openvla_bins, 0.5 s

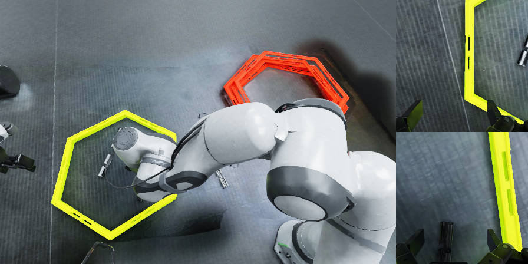R -195 170 885, -1 44 90, 99 12 -5, 88. L -606 130 743, 0 46 89, 100 -4 3, 88. Camera 925, 0 -46 -89

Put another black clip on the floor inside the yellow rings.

174 126 129 128 117 107 255 128 128 128 128 128 128 255
